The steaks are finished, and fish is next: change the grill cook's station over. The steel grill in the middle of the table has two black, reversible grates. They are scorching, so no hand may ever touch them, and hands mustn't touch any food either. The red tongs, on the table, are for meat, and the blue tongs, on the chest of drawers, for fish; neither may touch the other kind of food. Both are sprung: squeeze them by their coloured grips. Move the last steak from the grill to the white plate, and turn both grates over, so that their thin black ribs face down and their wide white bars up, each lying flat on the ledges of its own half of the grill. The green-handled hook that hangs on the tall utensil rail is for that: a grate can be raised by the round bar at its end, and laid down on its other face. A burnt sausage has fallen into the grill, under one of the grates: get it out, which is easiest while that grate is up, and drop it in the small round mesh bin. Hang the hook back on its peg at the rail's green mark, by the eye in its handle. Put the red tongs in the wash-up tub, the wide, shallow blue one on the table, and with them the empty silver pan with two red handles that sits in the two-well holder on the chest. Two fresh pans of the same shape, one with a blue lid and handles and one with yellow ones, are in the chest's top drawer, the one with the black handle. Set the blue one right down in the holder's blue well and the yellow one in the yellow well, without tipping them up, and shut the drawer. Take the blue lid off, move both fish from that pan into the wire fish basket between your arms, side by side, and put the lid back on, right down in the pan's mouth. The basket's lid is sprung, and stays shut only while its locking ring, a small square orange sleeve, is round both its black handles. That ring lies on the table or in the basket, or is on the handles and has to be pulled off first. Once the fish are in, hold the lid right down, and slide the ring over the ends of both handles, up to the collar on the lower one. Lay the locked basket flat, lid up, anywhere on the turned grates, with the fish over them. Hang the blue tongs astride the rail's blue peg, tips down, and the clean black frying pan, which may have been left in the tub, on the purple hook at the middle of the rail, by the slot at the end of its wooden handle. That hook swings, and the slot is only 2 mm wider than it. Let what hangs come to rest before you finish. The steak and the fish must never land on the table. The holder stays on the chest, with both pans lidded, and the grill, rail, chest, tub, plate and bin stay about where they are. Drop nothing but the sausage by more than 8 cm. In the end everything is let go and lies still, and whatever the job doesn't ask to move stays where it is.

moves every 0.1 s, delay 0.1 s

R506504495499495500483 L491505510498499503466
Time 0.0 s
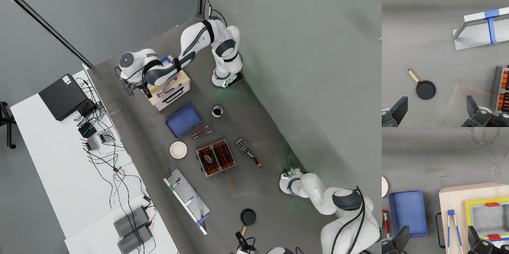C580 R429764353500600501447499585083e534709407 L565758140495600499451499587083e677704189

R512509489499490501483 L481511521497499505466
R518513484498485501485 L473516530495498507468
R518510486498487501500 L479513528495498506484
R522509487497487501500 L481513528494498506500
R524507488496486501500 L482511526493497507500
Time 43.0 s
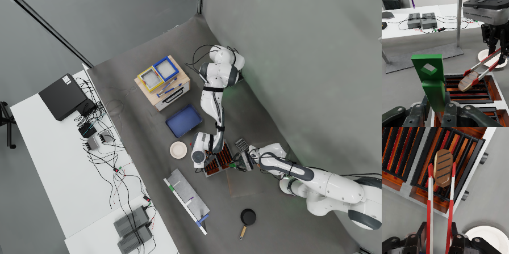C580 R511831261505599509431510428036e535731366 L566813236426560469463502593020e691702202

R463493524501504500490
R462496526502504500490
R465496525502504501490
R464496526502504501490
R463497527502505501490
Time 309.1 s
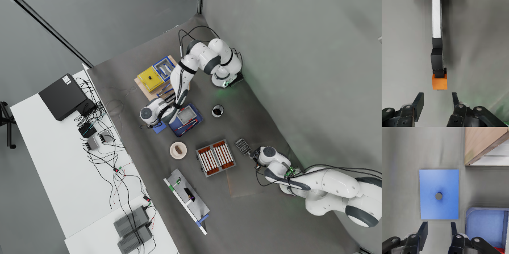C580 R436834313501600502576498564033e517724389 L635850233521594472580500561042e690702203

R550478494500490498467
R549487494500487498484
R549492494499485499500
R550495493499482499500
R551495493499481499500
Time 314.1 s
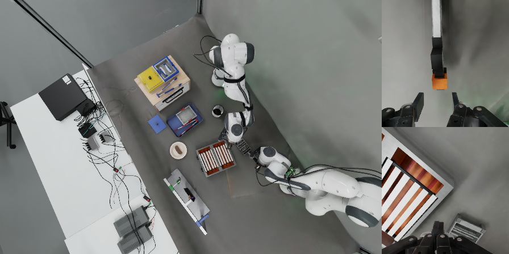C580 R579843276514598486546506589000e554714383 L635850232521594472580500561042e691702203

R538517485497506496500
R540521486498505496500
R539524487498503497500
R538527488
R537529488
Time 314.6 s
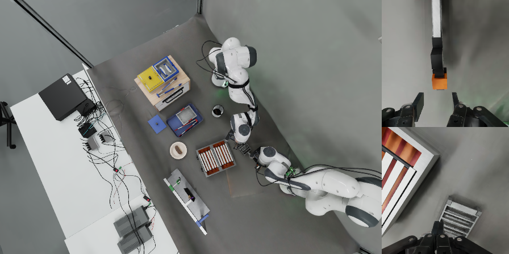C580 R594848275517597483551506586000e558717377 L635850232521594472580500561042e691702203

R536530489
R534528489
R525522489
R516519489
R509518488
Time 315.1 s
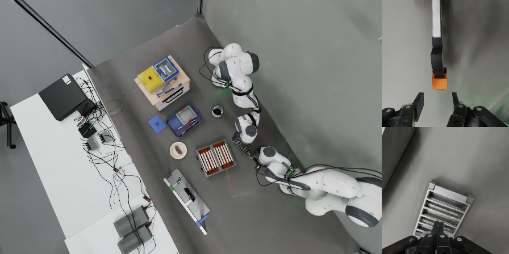C580 R606857274517597483551506586000e561721371 L635850232521594472580500561042e691702203

R504519489
R503520489
R501520492
R500518494
R500515496
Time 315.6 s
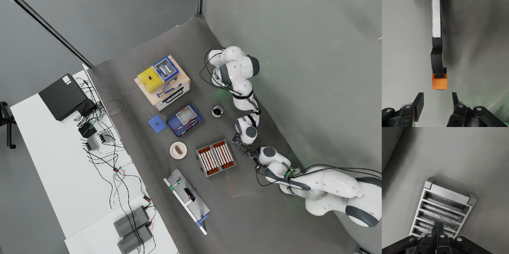C580 R607862274517597483551506586000e562724368 L635850232521594472580500561042e691702203

R499514497
R499513497
R498513499
R498514500
R498514501
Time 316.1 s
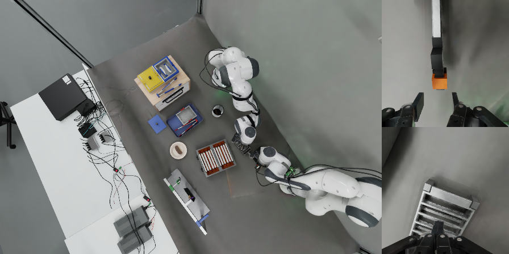C580 R606863273517597482551507586000e562725366 L635850232521594472580500561042e691702203

R498513501
R498513502
R498513503
R497513503
R497513503
R497513503
R497513503
R497513503
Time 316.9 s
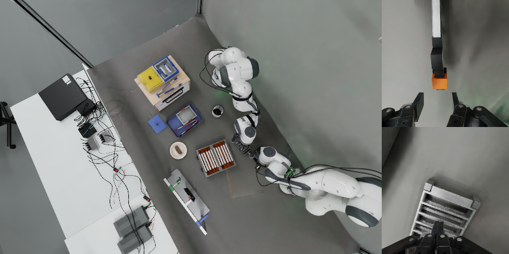C580 R606864273518597482551507586000e563726366 L635850232521594472580500561042e691702203

R497512503
R498511503
R498511503
R498511504 L499505503
R498511504 L498510506
R498511503 L496515508
R498511503 L495519510
R498511503 L495520509
